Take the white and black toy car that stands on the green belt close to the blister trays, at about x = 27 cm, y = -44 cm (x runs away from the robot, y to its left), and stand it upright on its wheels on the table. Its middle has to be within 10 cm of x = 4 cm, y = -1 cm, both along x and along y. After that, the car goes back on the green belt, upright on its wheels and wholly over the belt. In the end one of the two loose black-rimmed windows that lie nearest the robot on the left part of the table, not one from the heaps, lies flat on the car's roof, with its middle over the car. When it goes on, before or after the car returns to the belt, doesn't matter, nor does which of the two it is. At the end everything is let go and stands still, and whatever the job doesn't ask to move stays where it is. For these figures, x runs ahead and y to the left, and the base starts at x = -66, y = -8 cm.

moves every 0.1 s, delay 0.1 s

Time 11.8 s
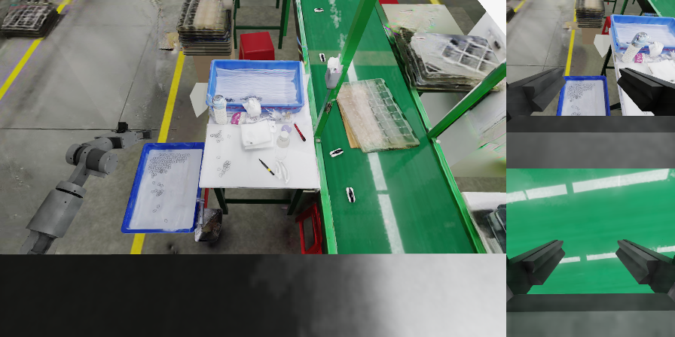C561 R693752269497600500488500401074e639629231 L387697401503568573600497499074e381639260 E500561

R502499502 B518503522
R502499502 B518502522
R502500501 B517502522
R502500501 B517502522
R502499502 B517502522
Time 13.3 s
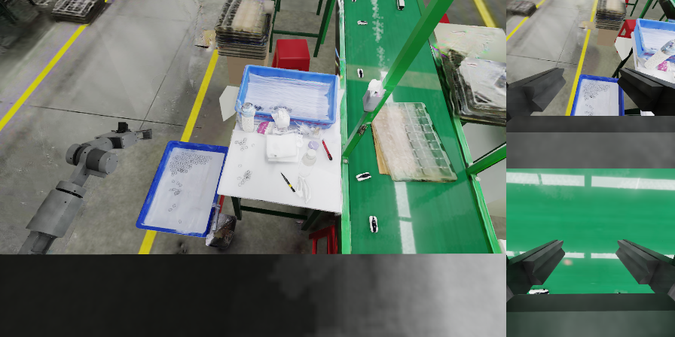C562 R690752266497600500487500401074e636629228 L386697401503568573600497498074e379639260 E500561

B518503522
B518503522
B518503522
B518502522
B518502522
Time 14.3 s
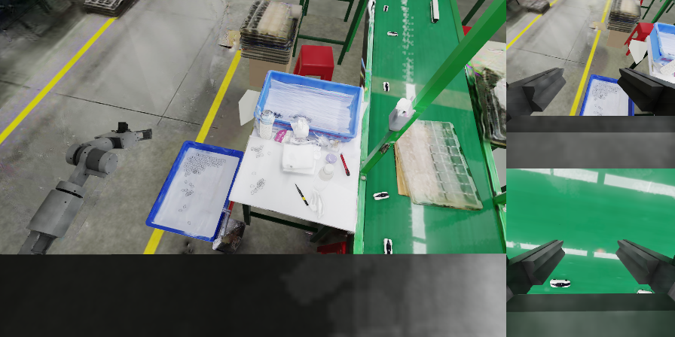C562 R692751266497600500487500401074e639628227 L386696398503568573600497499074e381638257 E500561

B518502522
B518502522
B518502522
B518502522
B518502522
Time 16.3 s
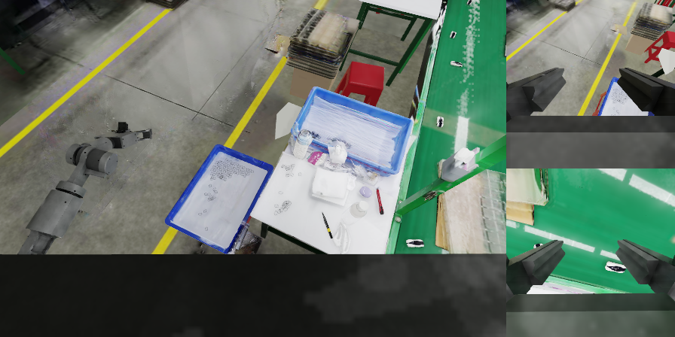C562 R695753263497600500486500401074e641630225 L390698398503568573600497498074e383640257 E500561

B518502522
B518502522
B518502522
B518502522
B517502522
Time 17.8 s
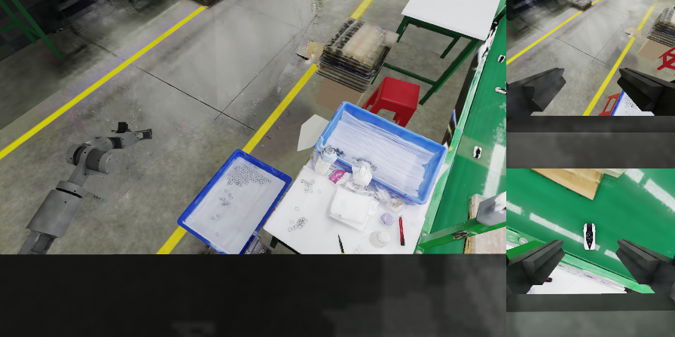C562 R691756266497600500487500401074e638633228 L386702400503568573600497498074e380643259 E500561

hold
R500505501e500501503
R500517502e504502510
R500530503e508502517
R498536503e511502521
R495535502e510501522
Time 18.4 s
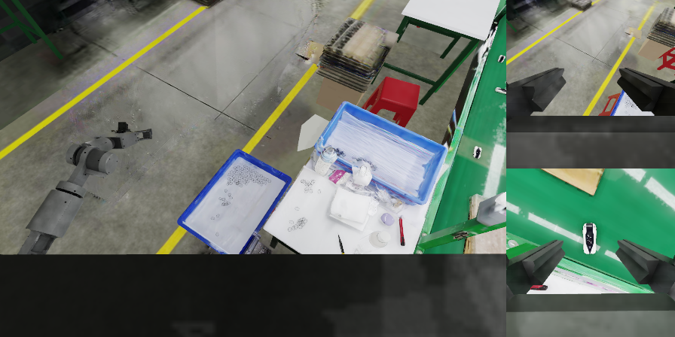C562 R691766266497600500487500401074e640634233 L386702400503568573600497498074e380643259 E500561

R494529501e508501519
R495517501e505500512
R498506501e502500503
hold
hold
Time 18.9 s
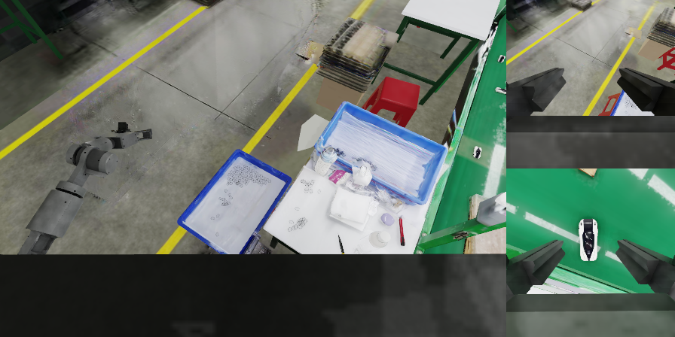C562 R689776266497600500486500401074e644634241 L386702400503568573600497498074e380643259 E500561

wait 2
R500506502500500500495
R499511502500500500495
R499512503500500500491
R501510503500500500491
R501505503500500500491
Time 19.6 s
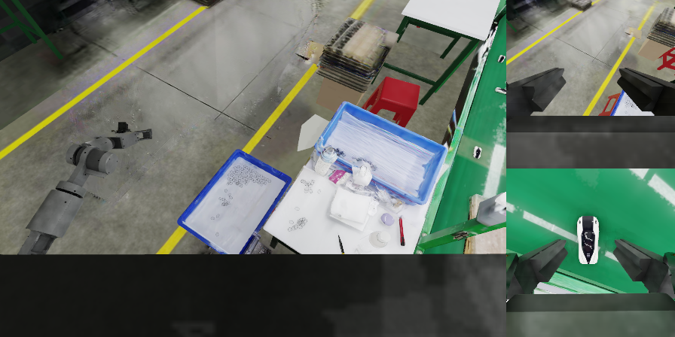C562 R688780266497600500487499401065e647634245 L386702400503568573600497498074e380643259 E500561

R501501502500500500491
R500500500500500500491
R500500500500500499491
R500500500500500500491
R499500500500500500491
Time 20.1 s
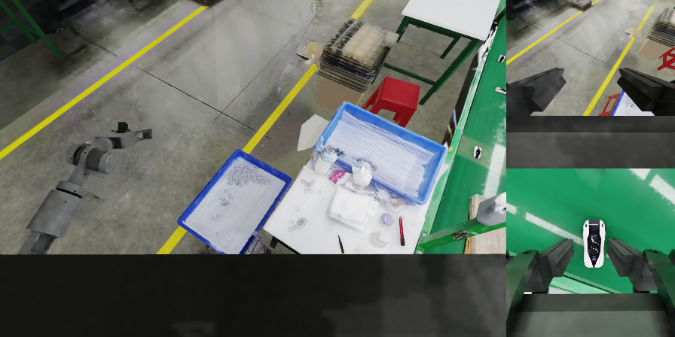C562 R689781268498600500487500401049e648633247 L386702400503568573600497498074e380643259 E500561

R499500500500500500491
R500500500500499500491
R500500500500500500491
R500500500500500500491
R500500500500500500491
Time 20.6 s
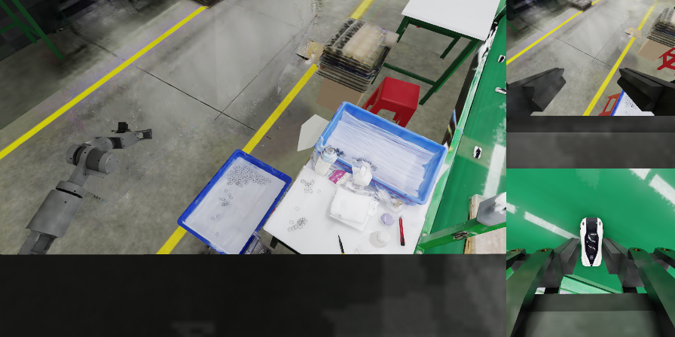C562 R689781268498600500487500401032e648633247 L386702400503568573600497498074e380643259 E500561

R500500500500500500491
R500500500500500500491
R500500500500500500495
R500500500500500500495
R500494500500500500495
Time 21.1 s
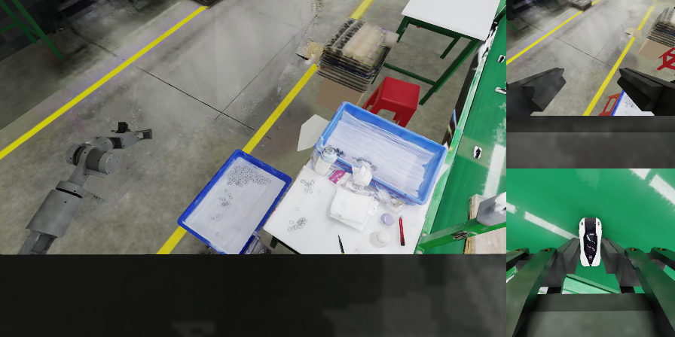C562 R689781268498600500487500401029e648633246 L386702400503568573600497498074e380643259 E500561

R500488500500500500506
R499487498
R498487498
R499487499
R499487499
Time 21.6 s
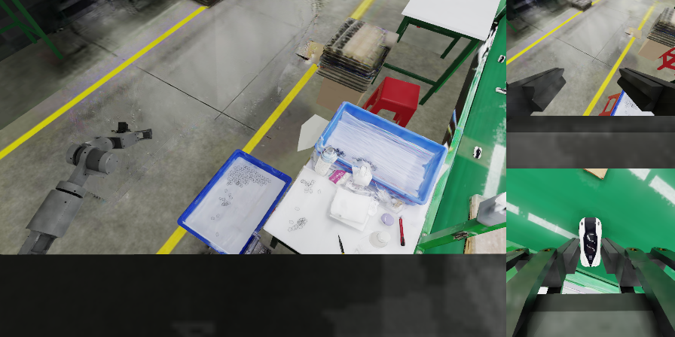C562 R690774269498600501487501401029e643635240 L386702400503568573600497498074e380643259 E500561

R499487498
R499487498
R500493499
hold
hold
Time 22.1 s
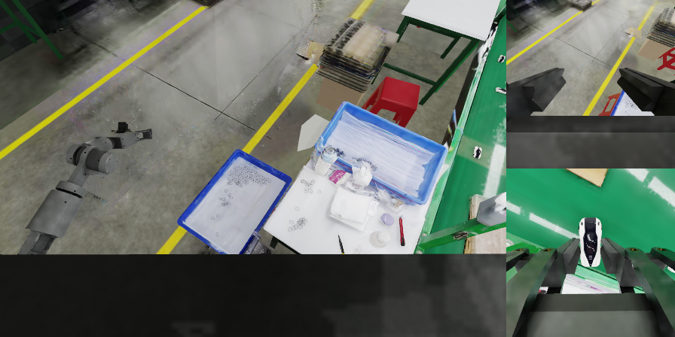C562 R690769269498600501487501401029e640635235 L386702400503568573600497498074e380643259 E500561

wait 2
R501498498500498499500e499499497
R506493492499492498500e499498489
R511487485497484496500e499495481
R512482482496476494500e497492472
R506477481496470494500e495489464
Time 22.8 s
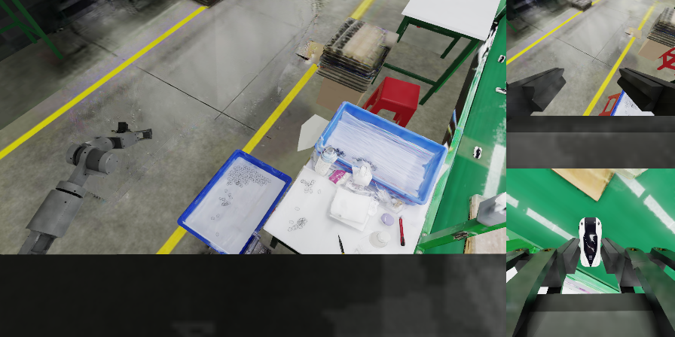C562 R693765264504600498506498400029e639633228 L386702400503568573600497498074e380643259 E500561

R496474482495466495500e493485458
R483473483495463496500e493481456
R468473485495460498500e492477454
R453473485495460501500e492474455
R440473486496461504500e492472457
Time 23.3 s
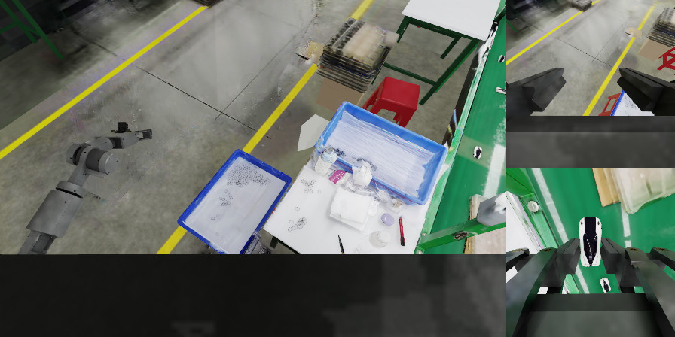C562 R684750257513599497569488429029e636623206 L386702400503568573600497498074e380643259 E500561

R431474485497463506500e491470460
R427474484498467506500e491470465
R429474484499472507500e492472470
R437477486499477507500e493477477
R452482489499484505500e494483484
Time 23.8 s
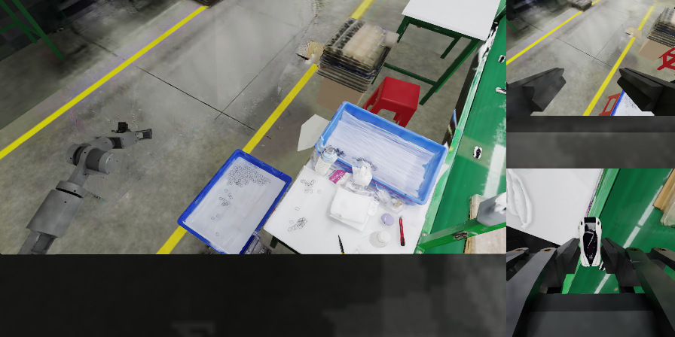C562 R647736250504600499599496485029e631609187 L386702400503568573600497498074e380643259 E500561

R472489493500491503500e497490491
R491496497500497501500e499495496
hold
hold
hold
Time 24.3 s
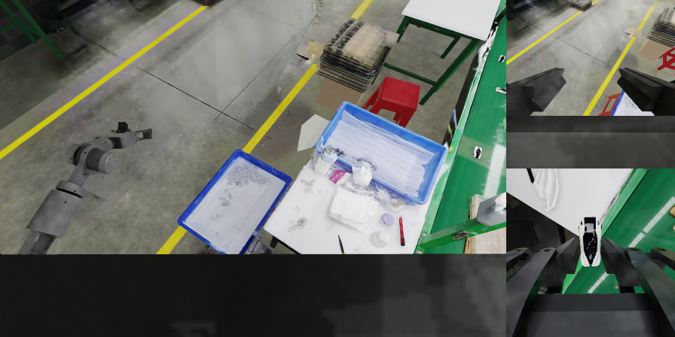C562 R636732247500600498600500497029e630605184 L386702400503568573600497498074e380643259 E500561

hold
R495503502500499501500e500503502
R480512508500498503500e500511508
R461523516499496505500e498523518
R445532524499493507500e496534528
R433536531499490508500e494540536
R426536537499488508500e491543545
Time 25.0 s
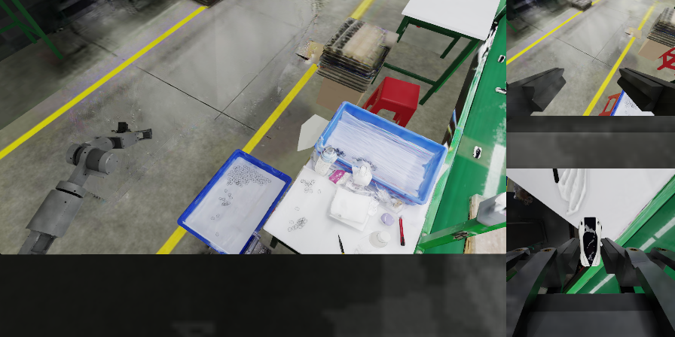C562 R617743254491600496599509505029e628615193 L386702400503568573600497498074e380643259 E500561

R424534542500485507500e489544553
R427530545500482504500e488541560
R436526548501481501500e486537565
R447522552503480499500e485531566
R460517554504481496500e485524565
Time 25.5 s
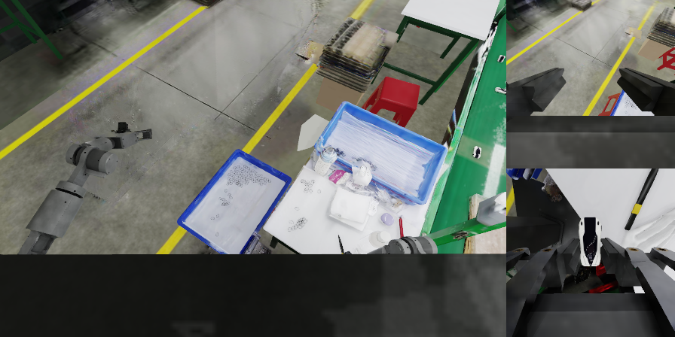C562 R579760275485599491592517536029e622636222 L386702400503568573600497498074e380643259 E500561

R472512555505482494500e485518562
R482508554505484494500e486512556
R491505548505488494500e488507547
R496502538504491494500e491503535
R498500523503495496500e494501521
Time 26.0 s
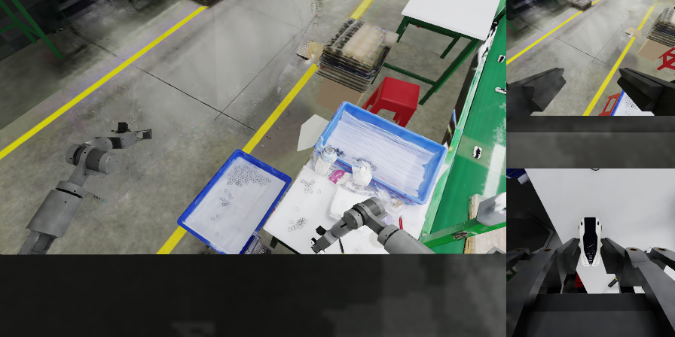C562 R568766301498600497579504561029e615644251 L386702400503568573600497498074e380643259 E500561

R499499510e498500507
R499500502
hold
hold
hold
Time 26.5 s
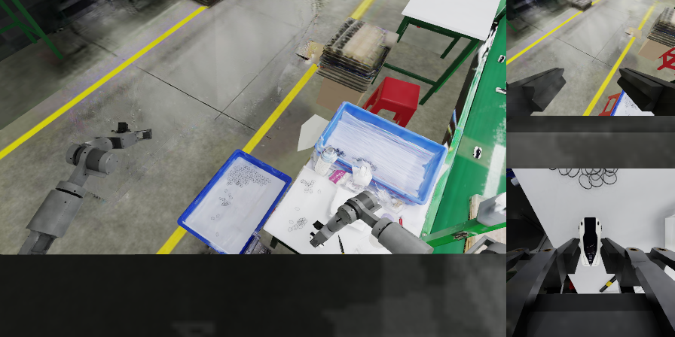C562 R567765305500600499577501564029e614644256 L386702400503568573600497498074e380643259 E500561

hold
R501506500
R500511500
R500512500
R499512501
R499509501
R499506500
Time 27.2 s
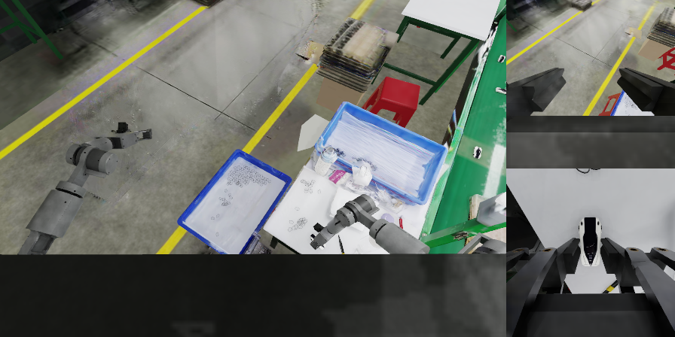C562 R569771305501600498577500563029e612645257 L386702400503568573600497498074e380643259 E500561

R500505500
R500502500500500500523
R500500500500500500523
R500500500500500500517
hold
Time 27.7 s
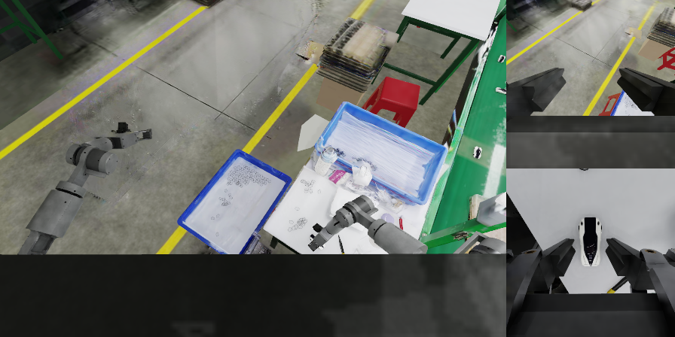C562 R569773305501600498577500563048e611645258 L386702400503568573600497498074e380643259 E500561

hold
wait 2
R500494500
R500488500
R500487500
R501487499
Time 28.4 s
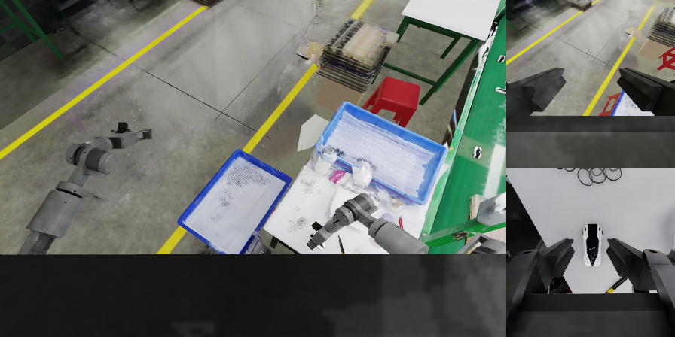C562 R567769306500600499577500564050e612645257 L386702400503568573600497498074e380643259 E500561

R500486500
R501487500
R501493500
hold
hold
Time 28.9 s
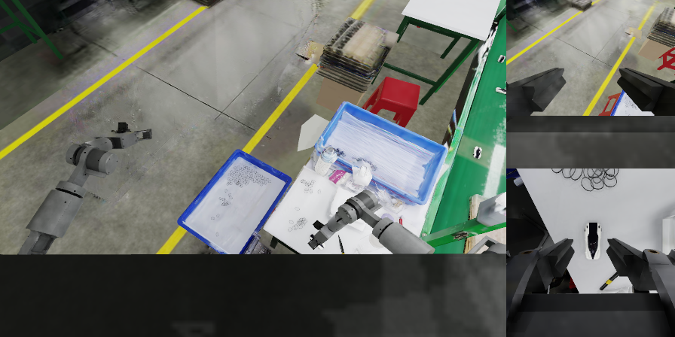C562 R567764305500600499577501564050e614644256 L386702400503568573600497498074e380643259 E500561

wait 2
R491501504499500501500e496500508
R470503515499499502500e483500527
R450502529499499502500e468498548
R442498542e458492561
R449493550e457486562
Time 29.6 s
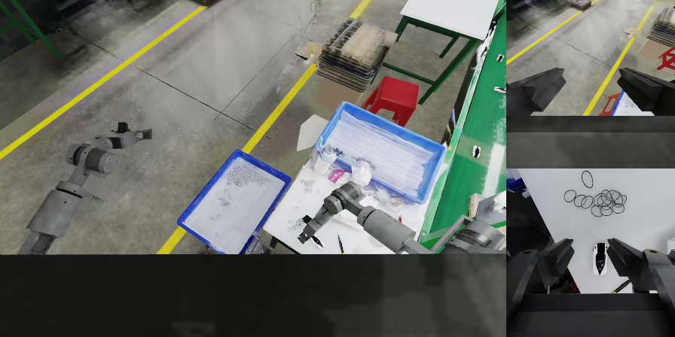C562 R554765313499600496577503564050e606644268 L386702400503568573600497498074e380643259 E500561

R464489549502500498500e462483553
R480490535e475486534
R491495515e490494513
R497499502
hold
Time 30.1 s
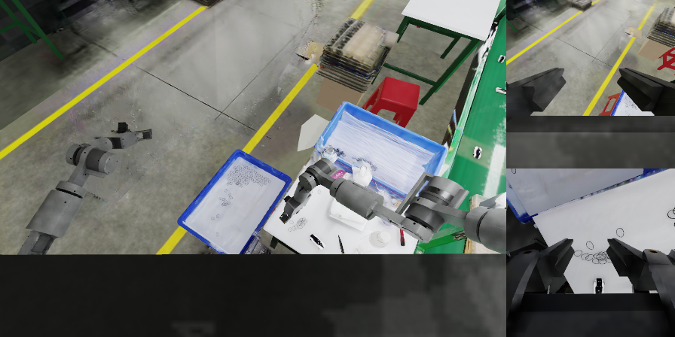C562 R540762330500600499577501564050e592638287 L386702400503568573600497499074e380643259 E500561

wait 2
R501504499500500500495
R501507498500500500495
R501507498500500500495
R501507498500500500491
R501506498500500500491
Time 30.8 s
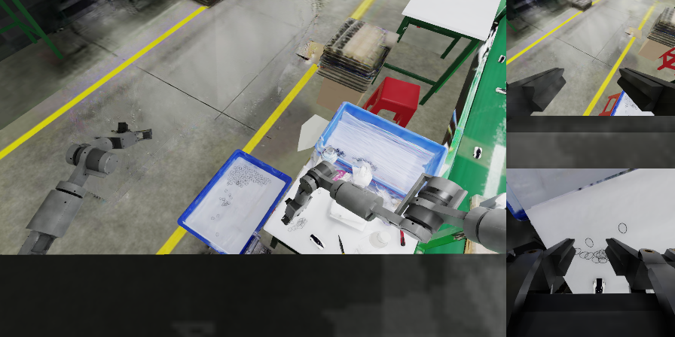C562 R542765328501600498577500564044e591638287 L386702400503568573600497498074e380643259 E500561

R500505498500500500491
R501505499500500500494
R500504499500500500495
R500504499
R500504499
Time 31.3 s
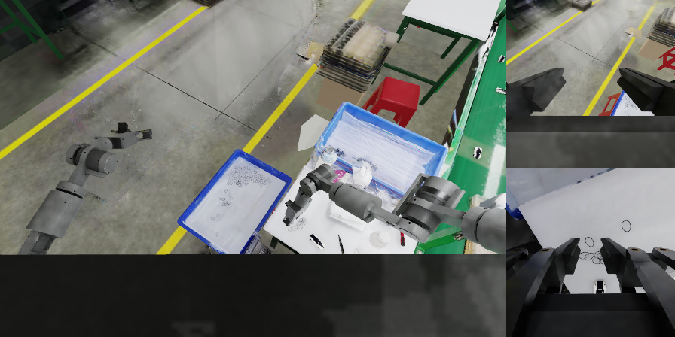C562 R543768327501600498577500563031e590638287 L386702400503568573600497498074e380643259 E500561

R501503499
R501503499
R500504499
R500504499
R500503500
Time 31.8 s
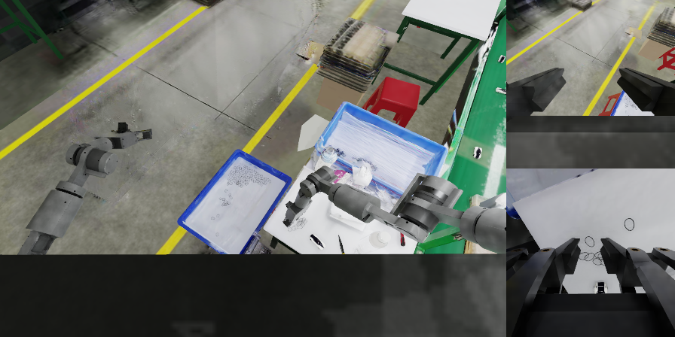C562 R543770327501600498577500563031e588637287 L386702400503568573600497498074e380643259 E500561

R501503500
R500503499
R500503499
R500503499
hold
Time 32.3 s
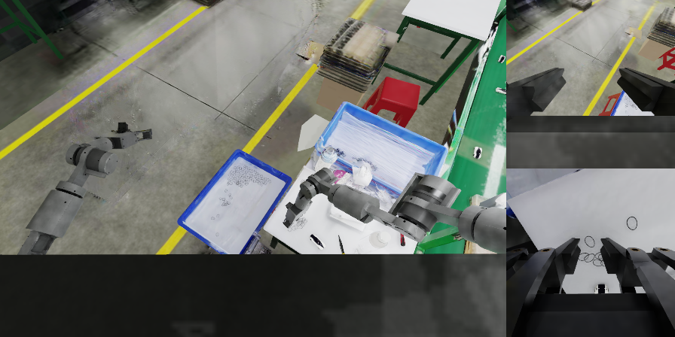C562 R543771326501600498577500563031e587637288 L386702400503568573600497498074e380643259 E500561

hold
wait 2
R499500502
R498501503
R497501503
R497501502
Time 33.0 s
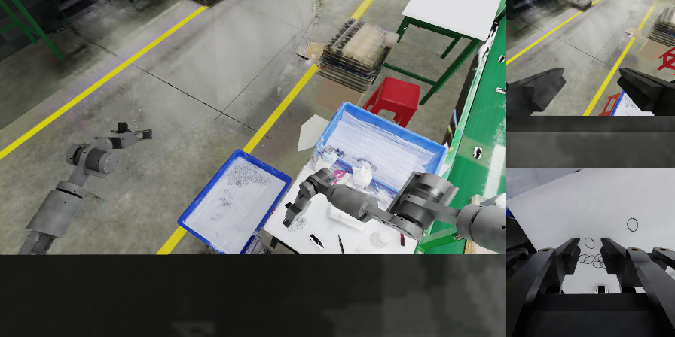C562 R543772327501600498577500564031e586636289 L386702400503568573600497498074e380643259 E500561

R498500502
R499501501
R500503500
R500504500
R499504500
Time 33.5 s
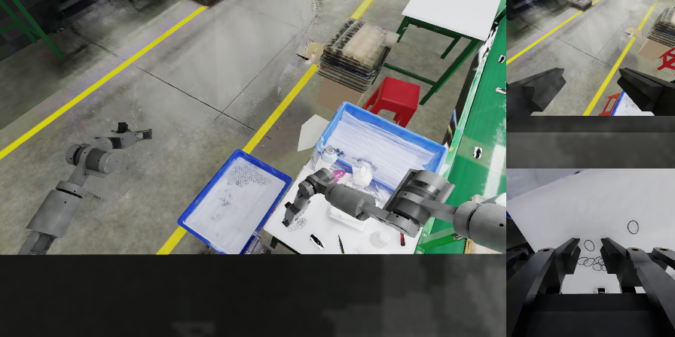C562 R543773327502600498577500564031e583635290 L386702400503568573600497498074e380643259 E500561

hold
hold
hold
hold
R500500500500501500495
R500500500500501500495
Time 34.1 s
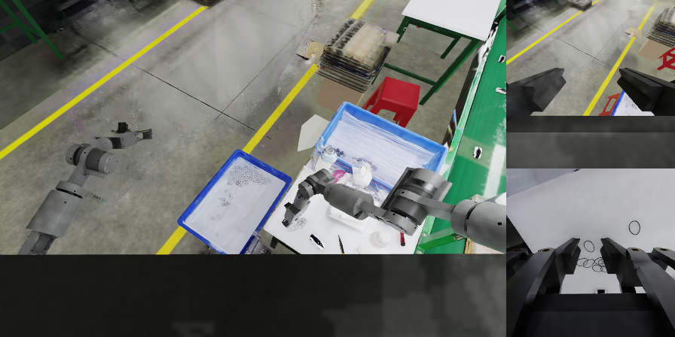C562 R543774327502600498577500564031e582634290 L386702400503568573600497498074e380643259 E500561

R500500500500500500495
R500500500500500500495
R500500500500500500495
R500500500500500500495
R500500500500500500495
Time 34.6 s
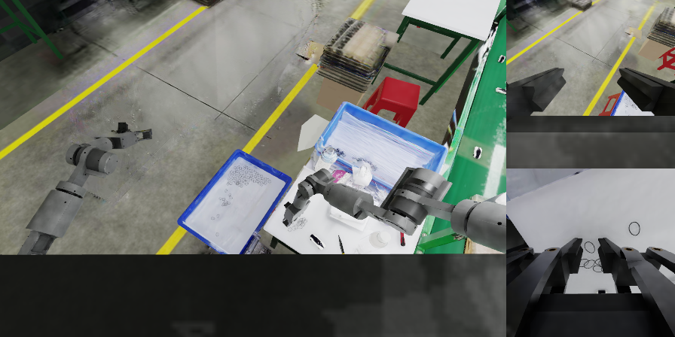C562 R542774328501600498577500564023e582634291 L386702400503568573600497498074e380643259 E500561

R500500500500500500495
R500500500500500500495
R500500500500500500495
R500500500500500500495
R500500500500500500495
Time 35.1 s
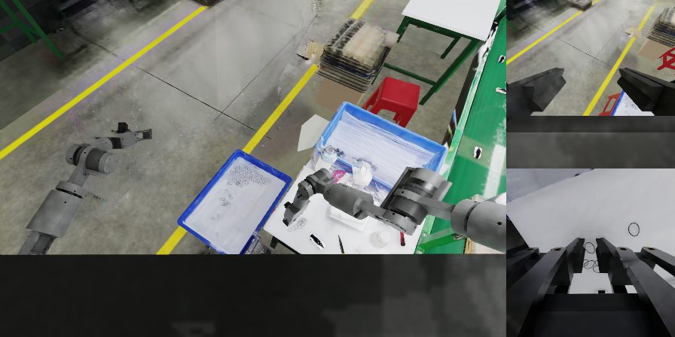C562 R542773328501600498577500564016e582634291 L386702400503568573600497498074e380643259 E500561

R500500500500500500495
R500500500500500500495
R500500500500500500495
R500500500500500500508
hold
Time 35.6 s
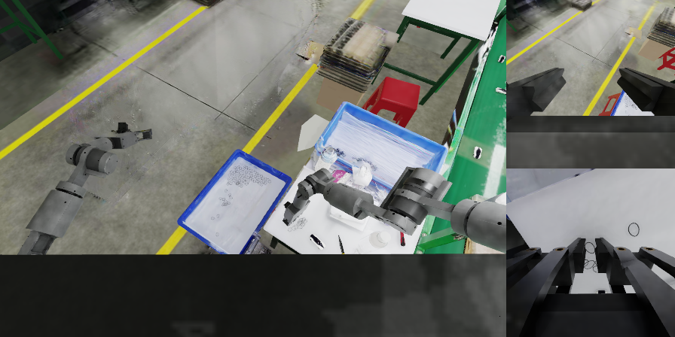C562 R542773328501600498577500564014e582634290 L386702400503568573600497498074e380643259 E500561

R500494500
R500488500
R501487498
R503488498
R502487500
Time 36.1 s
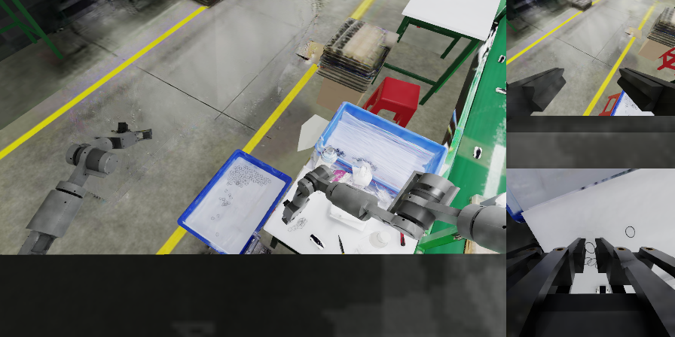C562 R540768328500600498577501564014e587636288 L386702400503568573600497498074e380643259 E500561

R501487500
R501493500
hold
hold
hold
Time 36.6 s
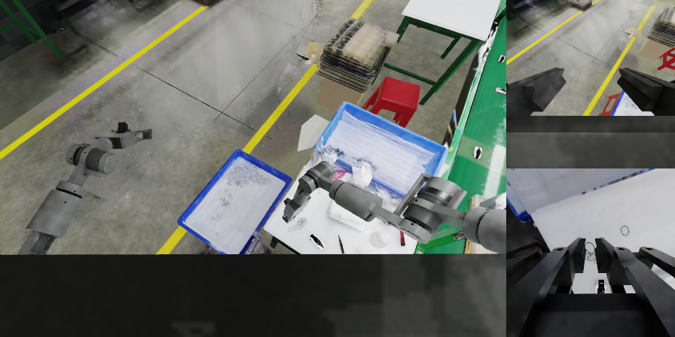C562 R540764328500600498577501564014e592638287 L386702400503568573600497498074e380643259 E500561

hold
R504500500501501500500e506502498
R516501498e520506494
R529502493502501500500e535508490
R539503485e548509484
R543502473e553507481
R543500462e555504479
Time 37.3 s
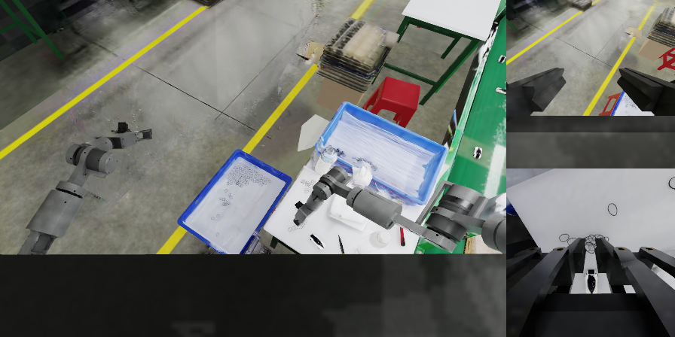C562 R553765324500600501578499562014e607641282 L386702400503568573600497498074e380643259 E500561

R539499456499499500500e552500479
R531498459497498500500e541498483
R519499473e524498490
R508500489e509499496
R502500498
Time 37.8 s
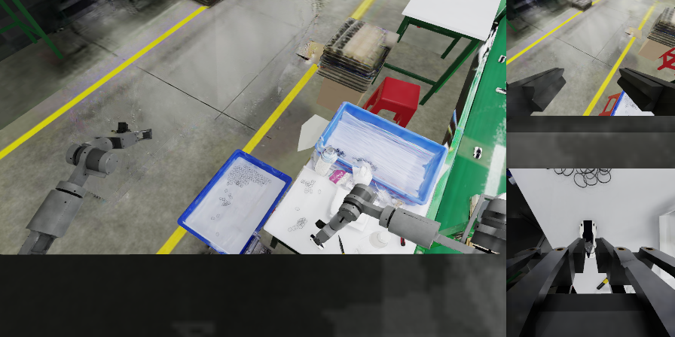C562 R570764306501600498577500563014e628642274 L386702400503568573600497498074e380643259 E500561

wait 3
R499501500
R498503500
R498504500
R498503500
R498503500
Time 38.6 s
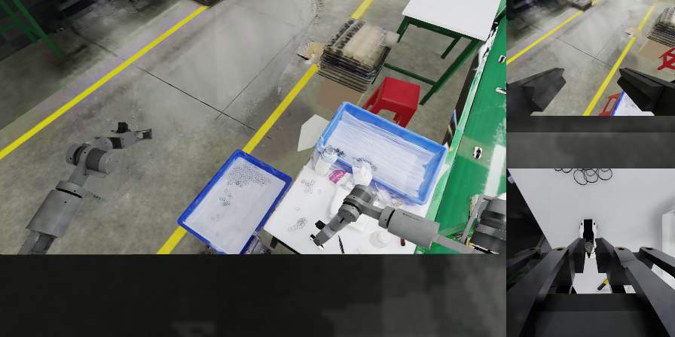C562 R570765306501600498578501563014e627642274 L386702400503568573600497498074e380643259 E500561

R498503501
R498503501
R498503501
R498503500
R498503500
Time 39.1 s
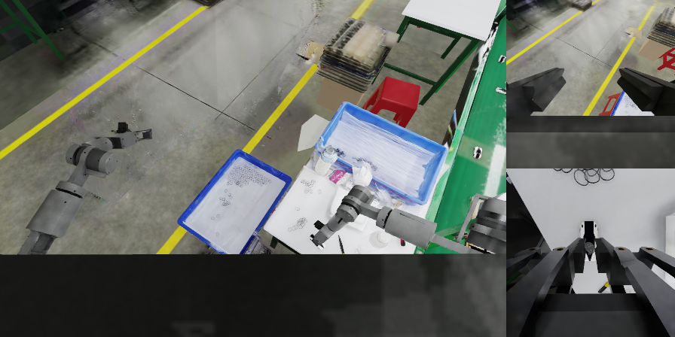C562 R569767306501600498578500563014e626642274 L386702400503568573600497498074e380643259 E500561

R498504500
R498503500
hold
hold
hold
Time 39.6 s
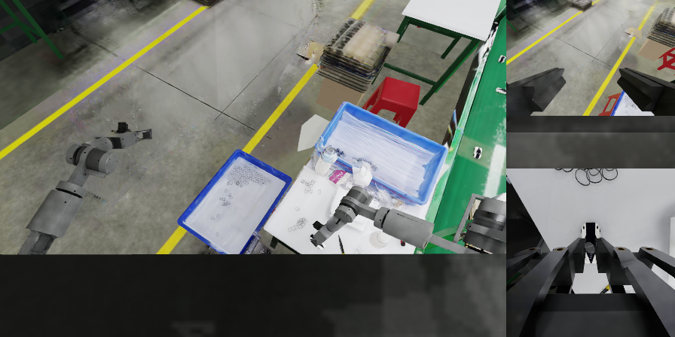C562 R568768306501600498578500563014e624642274 L386702400503568573600497498074e380643259 E500561

hold
R500500500500499500539
R501500500500499500539
R500500500500500500528
R500500500500500500509
hold
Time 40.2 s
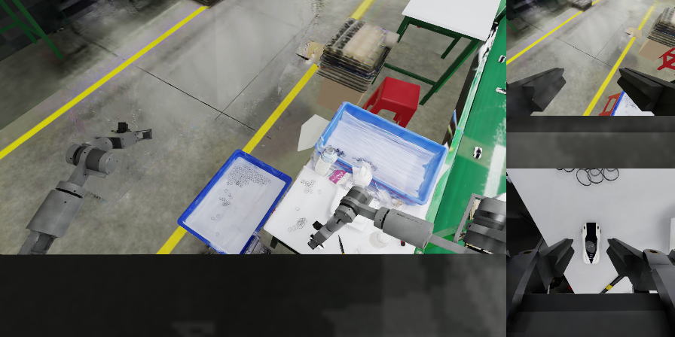C562 R568768306501600498577501564050e624642274 L386702400503568573600497498074e380643259 E500561

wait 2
R501506498
R502511497
R503511497
R502508498
R500504500500500500495
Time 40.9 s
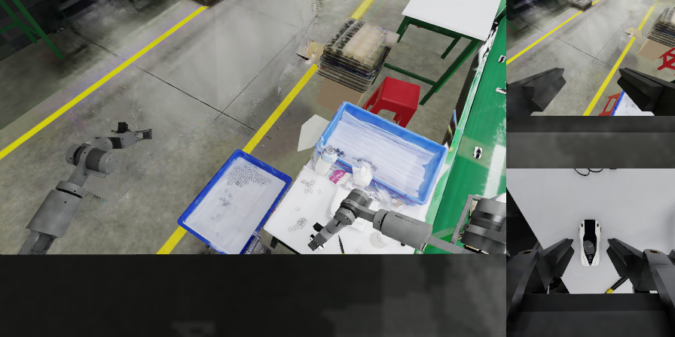C562 R569772305501600498577500564050e623642274 L386702400503568573600497498074e380643259 E500561

R500501500500500500495
R500500500500500500491
R500500500500500500491
R500500500500500500491
R500500500500500500491
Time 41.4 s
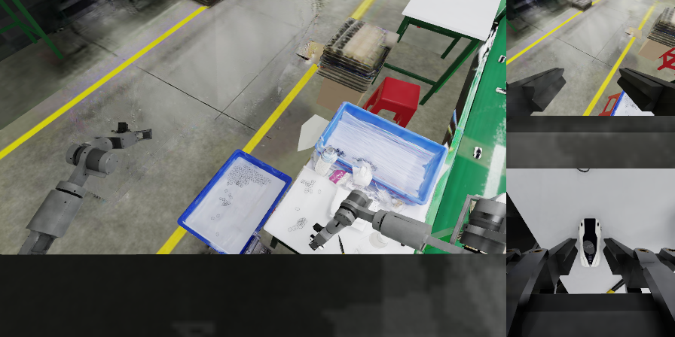C562 R569773305501600498577500564038e623642274 L386702400503568573600497498074e380643259 E500561

R500500500500500500491
R500500499500500500491
R500500500500500500491
R500500500500500500495
R500500500500500500495
